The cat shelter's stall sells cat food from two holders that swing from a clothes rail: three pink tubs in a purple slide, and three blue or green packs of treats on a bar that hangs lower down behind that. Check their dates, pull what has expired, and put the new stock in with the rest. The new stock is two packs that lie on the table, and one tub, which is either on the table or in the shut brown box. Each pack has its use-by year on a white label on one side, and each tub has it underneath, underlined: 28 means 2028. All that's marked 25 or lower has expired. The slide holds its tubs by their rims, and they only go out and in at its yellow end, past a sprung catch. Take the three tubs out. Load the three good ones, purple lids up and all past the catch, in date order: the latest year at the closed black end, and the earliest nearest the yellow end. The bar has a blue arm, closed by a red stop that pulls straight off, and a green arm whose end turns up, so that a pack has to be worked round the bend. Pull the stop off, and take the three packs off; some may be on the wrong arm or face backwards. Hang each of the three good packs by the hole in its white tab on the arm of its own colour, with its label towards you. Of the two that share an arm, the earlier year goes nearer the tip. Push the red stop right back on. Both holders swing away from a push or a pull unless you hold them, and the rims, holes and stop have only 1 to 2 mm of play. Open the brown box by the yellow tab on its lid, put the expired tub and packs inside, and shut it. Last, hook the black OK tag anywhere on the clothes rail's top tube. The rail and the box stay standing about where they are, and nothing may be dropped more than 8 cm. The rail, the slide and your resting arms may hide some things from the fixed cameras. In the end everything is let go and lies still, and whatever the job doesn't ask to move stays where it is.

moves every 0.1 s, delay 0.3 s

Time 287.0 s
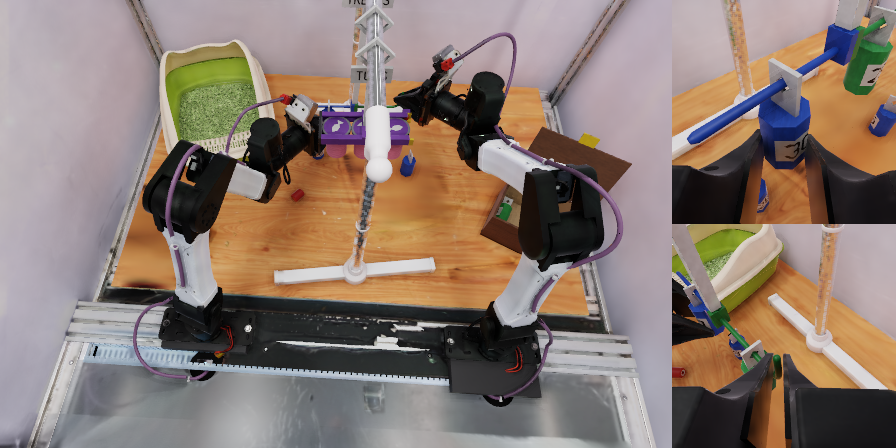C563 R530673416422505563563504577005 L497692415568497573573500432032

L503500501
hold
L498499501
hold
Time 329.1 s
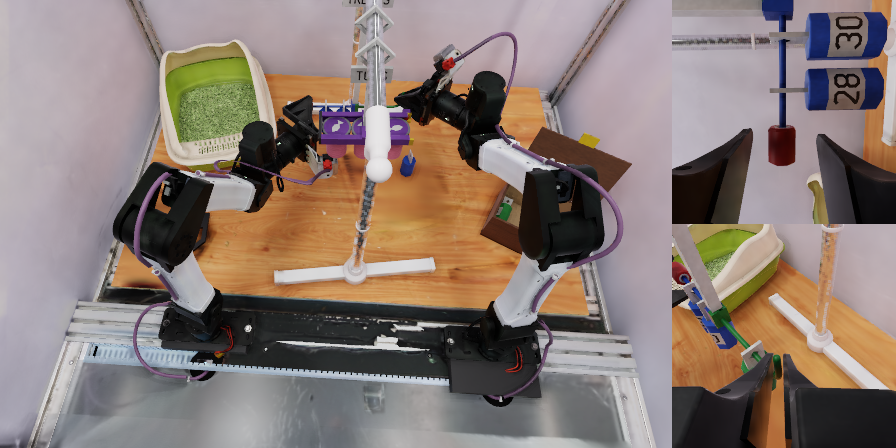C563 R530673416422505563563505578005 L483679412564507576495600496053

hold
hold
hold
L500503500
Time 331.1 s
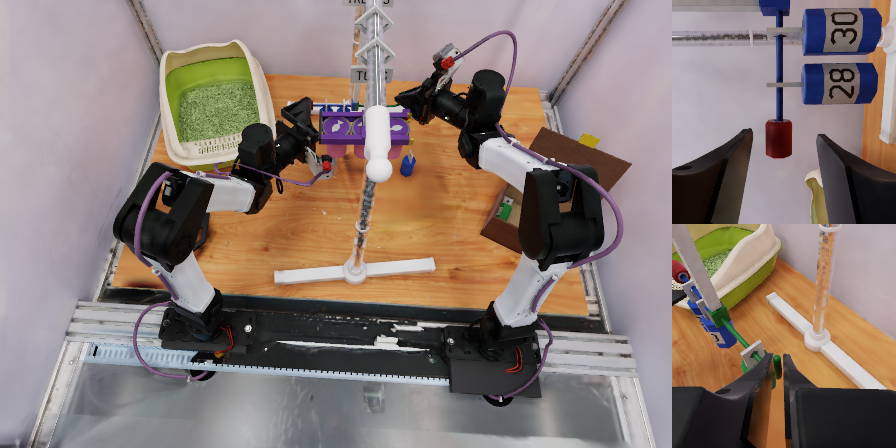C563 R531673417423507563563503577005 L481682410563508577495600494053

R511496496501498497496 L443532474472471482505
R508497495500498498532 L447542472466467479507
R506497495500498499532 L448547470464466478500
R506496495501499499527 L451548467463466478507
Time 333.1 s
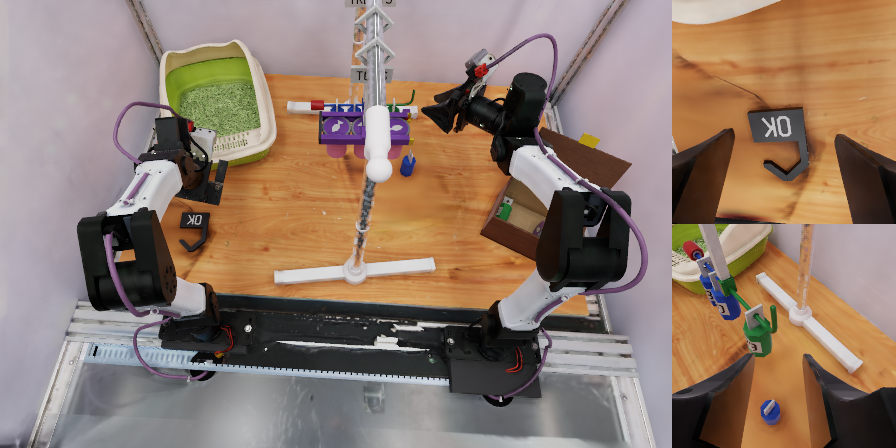C563 R547673408423511562562495578040 L412717372495591542600508494086

R508601483494490493506 L505498495496500495500
R505582484494492495507 L506498495498501496500
R504564486494493497500 L506498495498501496500
R501537489497495499500 L506499495498502497500
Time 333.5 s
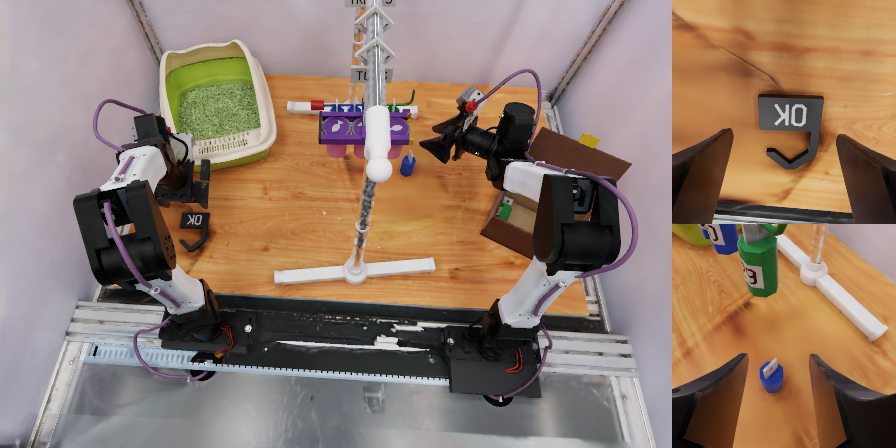C563 R551701405420521556557498582051 L408720370497594533600501504086

R498520491499496500500 L506499495498502497500
R497510492500496501500 L506499495497502497500
R496508492500496501500 L506499495498501497500
R496509491499496501500 L504498497
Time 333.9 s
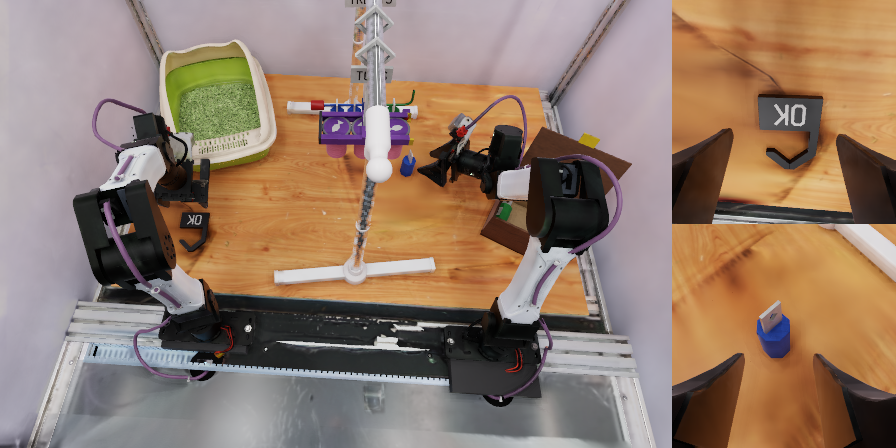C563 R553714403419527553555500584054 L409720370498594533600501504086

R496509491498497501500 L503499498
R497509492498498501500
R498508494498498501500
R498505497 L499499501
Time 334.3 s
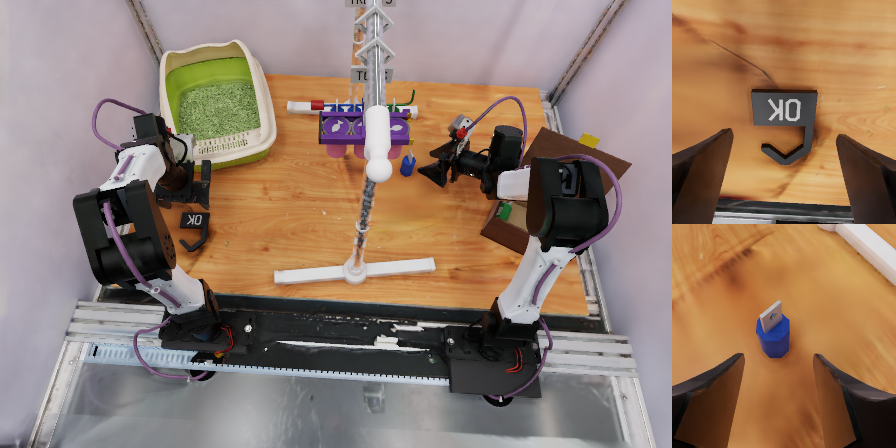C563 R552714402418526552553498585054 L410719368501595531600498503086

L499499502
L499498502
L499499501
hold
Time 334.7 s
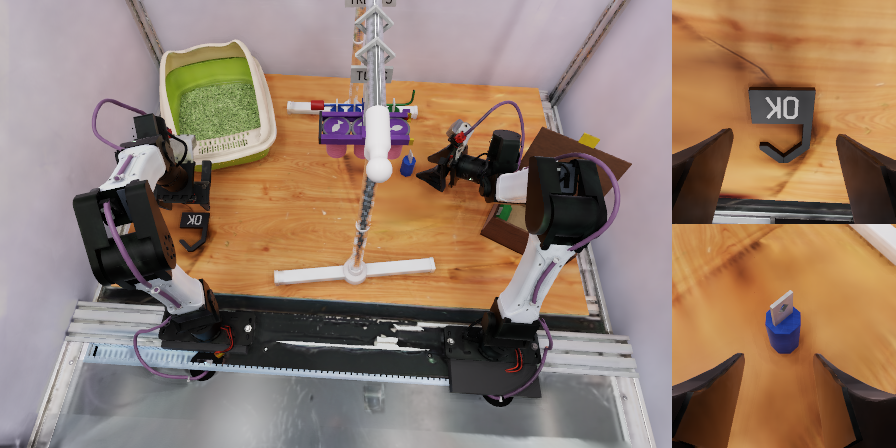C563 R552717401417526550552501586054 L410719368501595531600498503086

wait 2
R498501506501502500500 L498504506502500501500
R497504511503504500500 L496509511504500502500
R491514516502505500500 L495520513504499502500
R486524519500507501500 L496532513
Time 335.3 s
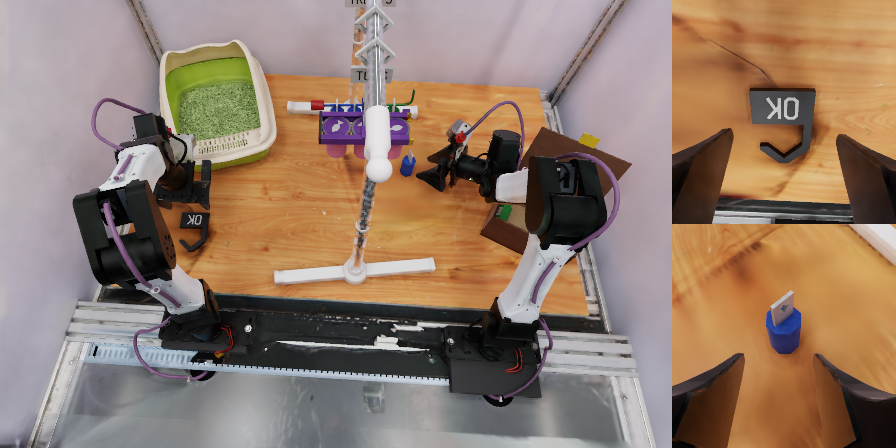C563 R552717401417526550551500586054 L410719368501595531600498503086

R480526517498505501500 L498540506499499500500
R478520517498504500500 L500539503497500500500
R484507517500503500500 L501530501498499500500
R488498520502503500500 L502523499498500500500
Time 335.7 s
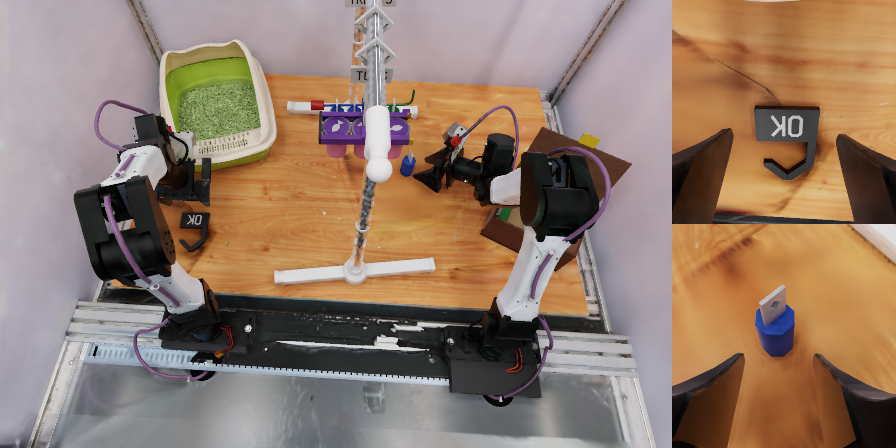C563 R550723403418526551553500585054 L409723372500594535600499503086

R493494518503503500500 L501517497
R496495514502504500500 L502513496
R497495511501503500500 L502511495
R498495511501503500500 L502510495
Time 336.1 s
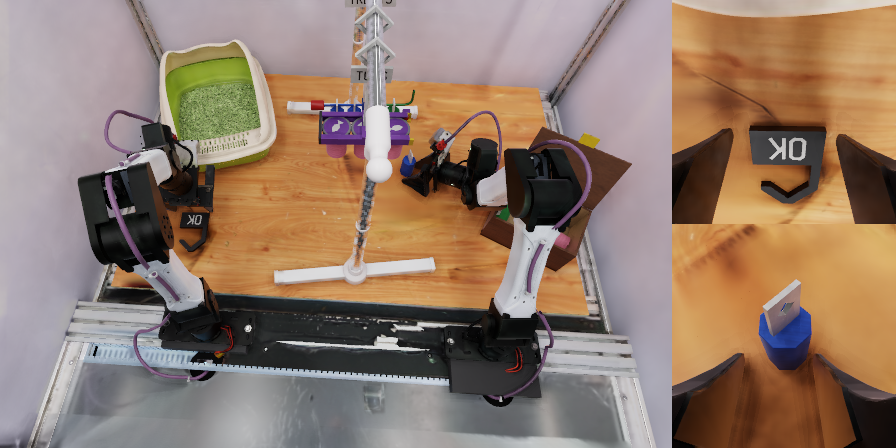C563 R544728404418527550552501585054 L409730373500594533600498503086

R498495510501503500500 L502510494
R498495510501503500500 L502510494
R498495509 L502509494
R499497506 L501506496
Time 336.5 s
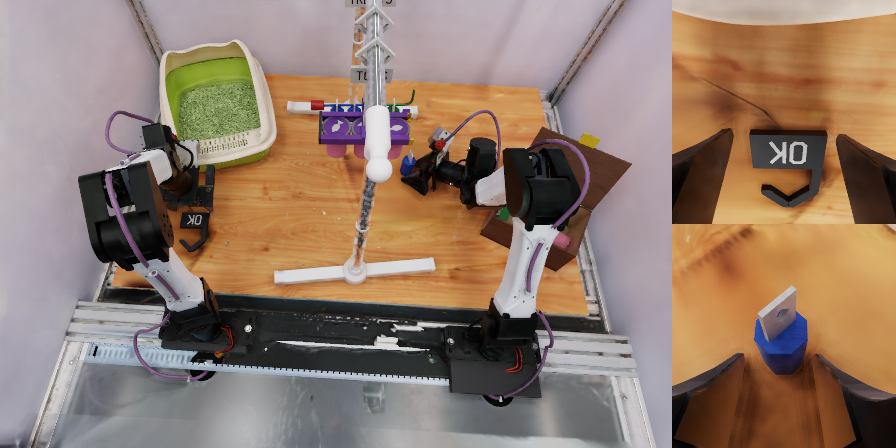C563 R544728405418527551553501585054 L409731373500594534600499503086

R500499503 L501502499
hold
hold
hold
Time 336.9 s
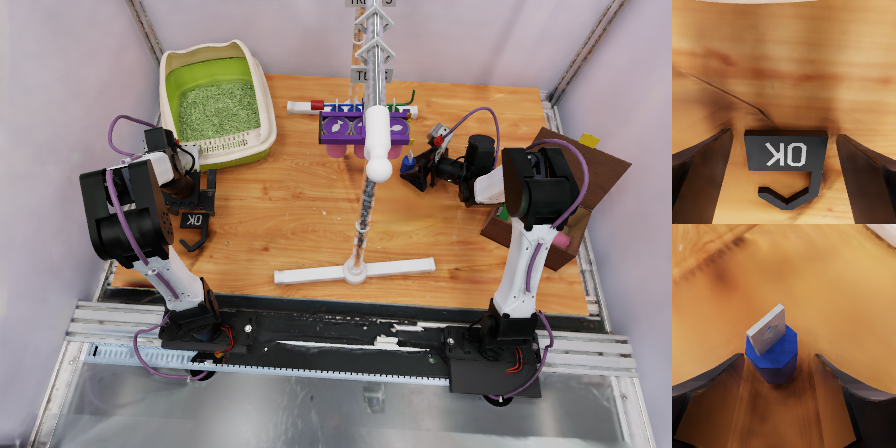C563 R544727407419526553555500584054 L409733371501595532600498503086

hold
hold
R500500500500500500462 L499500499500500500466
R500500500500500500462 L500500499500500500466
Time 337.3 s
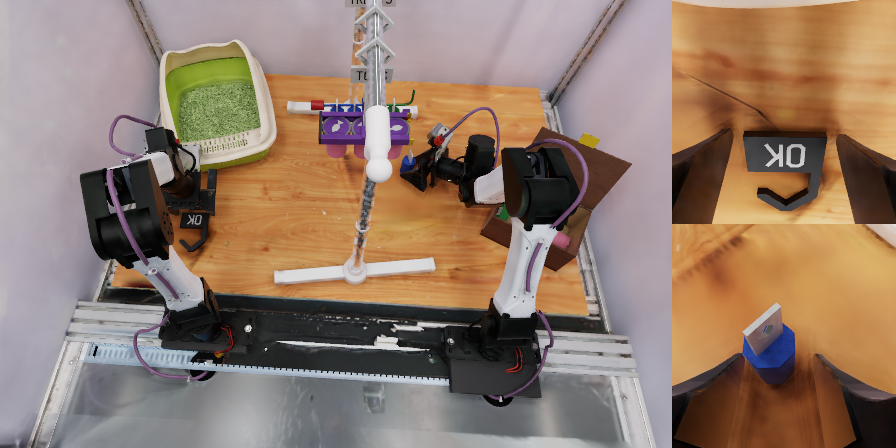C563 R544727407420526553555500583054 L409733372500595532600498504086

R500500500500500500473 L500500500500500500475
R500500500500500500486 L500500500500500500486
R500500500500500500486 L500500500500500500485
R500500500500500500486 L500500500500500500485
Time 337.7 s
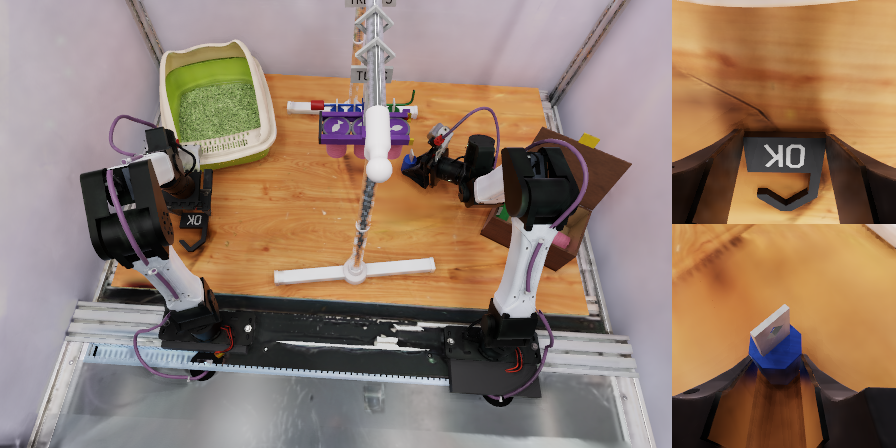C563 R544727407420526553555500583031 L409733372500595532600498504067

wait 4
R500498497497500500490 L501495495498500499490
R501497495494500500490 L503491490495500498490
R513487492488505499490 L501471490496499498490
R525476489482510499490 L497451492498498499490
R549465483476519498490 L488424500505495501490
R568458479474526497490 L481408506512493503490
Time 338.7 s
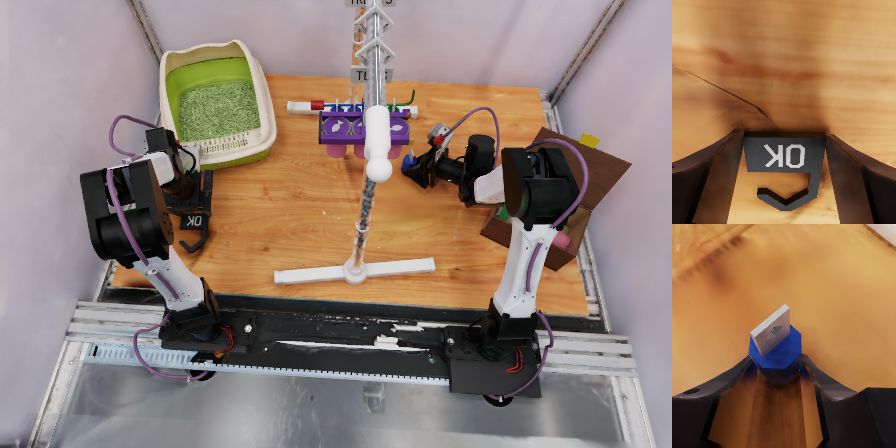C563 R544727407420527553555502583031 L410733369501596528600497504067

R581460468471531497490 L478403505515489504490
R581469455468532498490 L480406503516487504490
R573478440466533500490 L493416516519485504490
R567482430466533501490 L501423530522483504490
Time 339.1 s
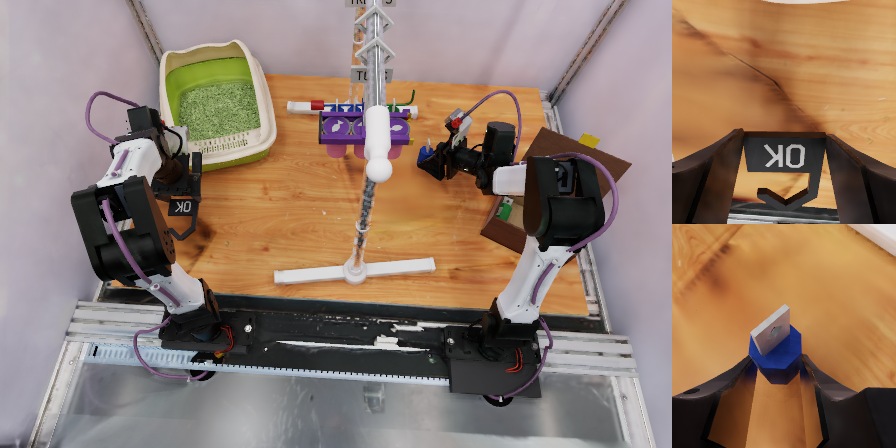C563 R560712405432538563571513569031 L405709373496592539600500509067

R564489429465535502490 L515429543525482501490
R563496430464537502490 L525430552528483499490
R561503434463539503490 L531426554531483496490
R560503438464540503490 L533421555534483494490
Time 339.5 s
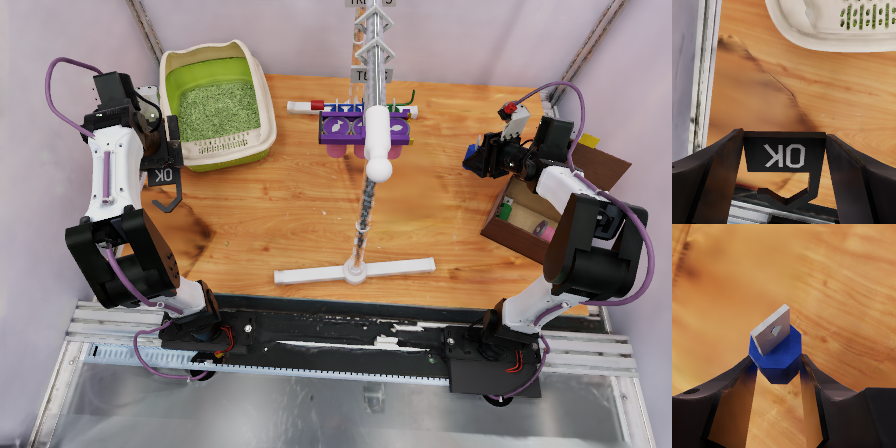C563 R582700392455553572589524538031 L404687381486582555598502522067

R556499444470538502490 L537416552536483490490
R552495448476536501490 L541414549537484487490
R538506463485526500490 L544411542538485482490
R527516478493517499490 L547408537538486479490
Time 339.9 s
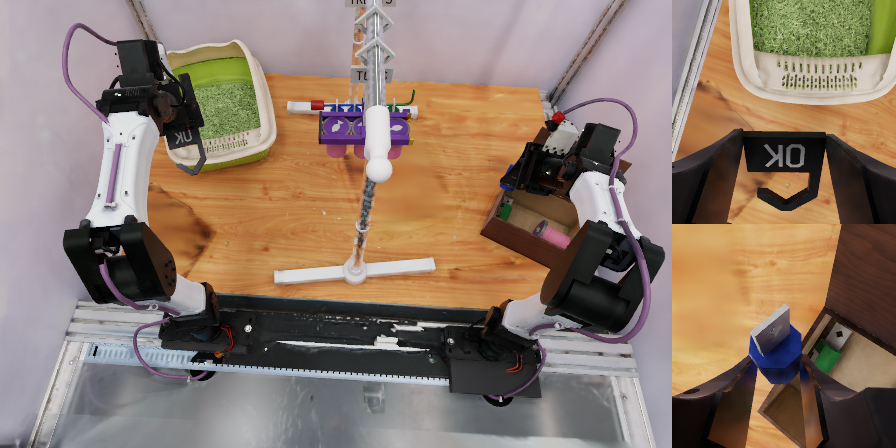C563 R601699377480574565595531493031 L418668396484566573595490530068

R513531489498508499490 L548403529538487475490
R506545492499504500490 L550399523539488472490
R502549492498503500490 L549397513538490467490
R503546494498502500490 L548396505537492464490
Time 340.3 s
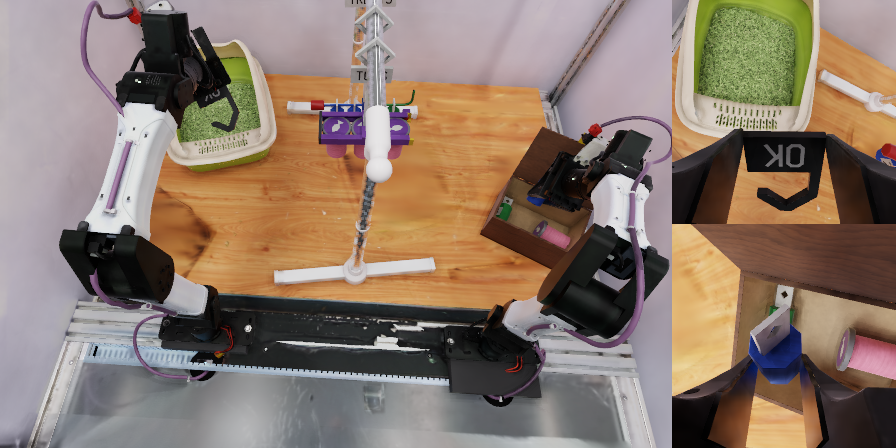C563 R611701370494580560591529471031 L435646406486545588588465531068

R503538495499502500490 L545394496536494460490
R502533494499502501490 L544392489535496458490
R501525492 L539390480534498454490
R499519491498502501490 L535388473534500452490
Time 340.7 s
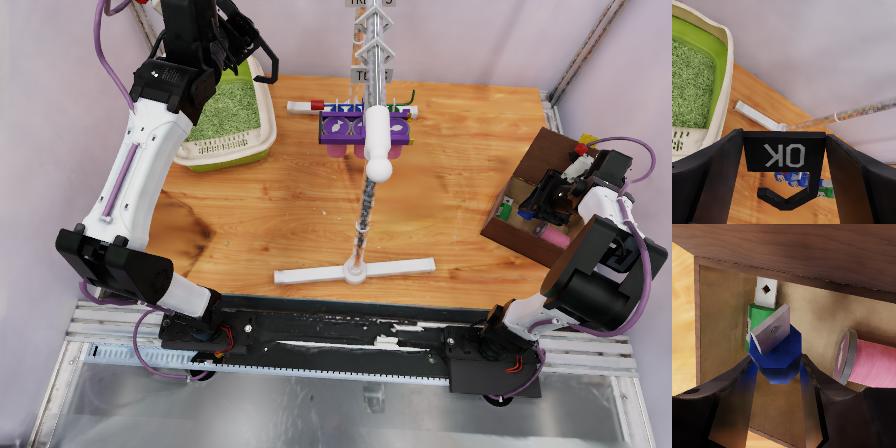C563 R610715369494581558591529469031 L454620409492520598571432519068

R499512491498502501490 L531394471534502448490
R499509491497501502490 L530401471534503446490
R499509490497501502490 L535433482530505448490
R499509490497501502490 L541460491527506450490
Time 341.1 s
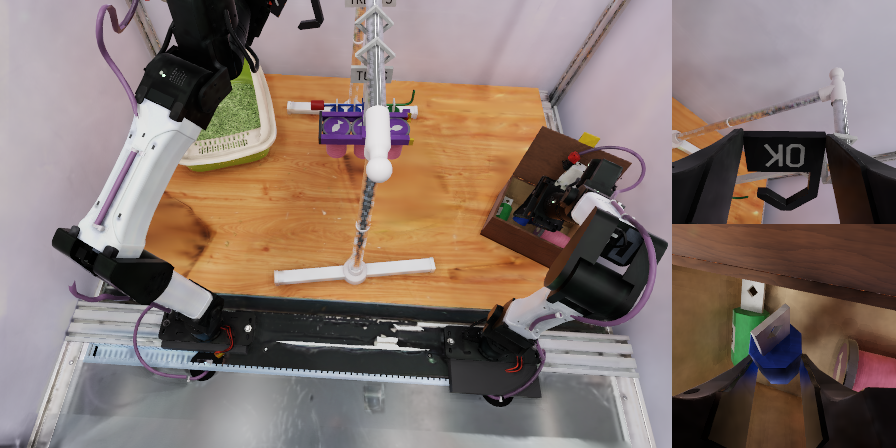C563 R610719369494581558590529469031 L468596403498497600543410499068

R499507490497501502490 L541495501517506464490
R499507490497501502490 L539516507509505477490
R498507491497501502490 L520508504506503486490
R497506492 L503492497506501489490
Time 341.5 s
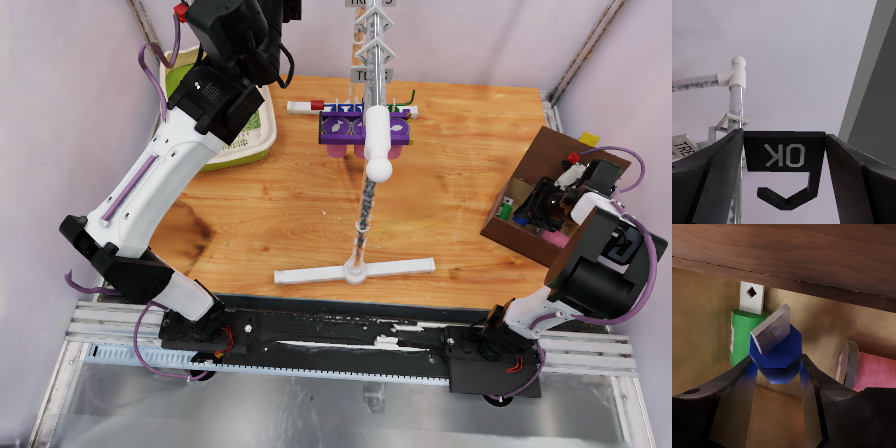C563 R610720369494581558590529468031 L485582398498475597496403475068

R497504494 L493479493507500491490
R498502496 L492478492506499493490
R498501497 L493482493505500495490
R498501498 L494484494504500496490
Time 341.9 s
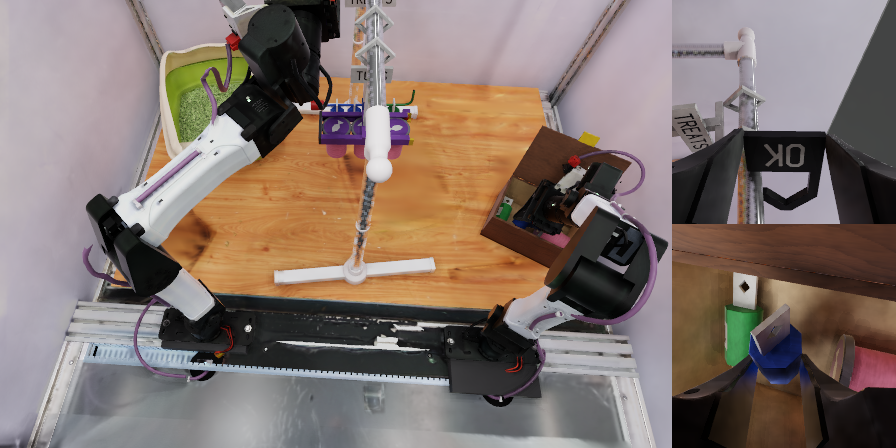C563 R610721367494582557590529467031 L492589401498474597487404474067

R498501499 L495485494504500496490
L495487495503500497490
L496489495503500498490
L497491496
